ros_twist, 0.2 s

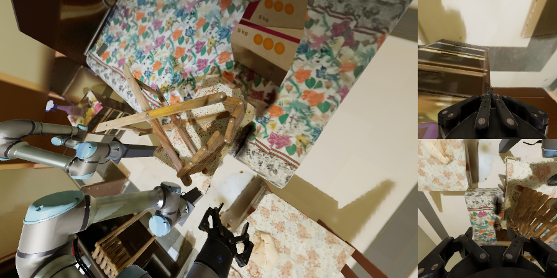R 372 -584 1004, 47 2 -88, 2 100 3, 87. L -200 967 463, 1 55 -83, -100 1 0, 0. Camera 555 -513 1458, -6 28 -96, 54 -80 -27

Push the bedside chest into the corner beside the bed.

right_twist: {linear: {x: 0.000, y: 0.000, z: 0.000}, angular: {x: 0.00, y: 0.00, z: 0.00}}
right_gripper: {position: 0.087}
left_twist: {linear: {x: -0.009, y: 0.055, z: 0.017}, angular: {x: 0.03, y: 0.02, z: -0.06}}
left_gripper: {position: 0.000}
